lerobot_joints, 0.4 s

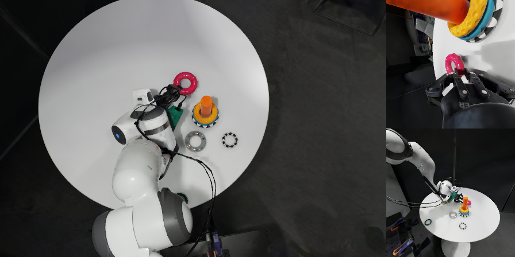R joints 10 53 -14 -93 -89 150 46, 753 -105 49, 51 -62 -60, -37 47 -80, 27. Camera 323 -88 1294, 21 -4 -98, -20 -98 -1
{"j1.pos": 10.3, "j2.pos": 52.5, "j3.pos": -14.0, "j4.pos": -92.7, "j5.pos": -89.0, "j6.pos": 149.8, "j7.pos": 46.0, "grip.pos": 31}

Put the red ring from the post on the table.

{"j1.pos": 10.5, "j2.pos": 55.3, "j3.pos": -14.0, "j4.pos": -90.1, "j5.pos": -90.0, "j6.pos": 149.9, "j7.pos": 47.3, "grip.pos": 0}
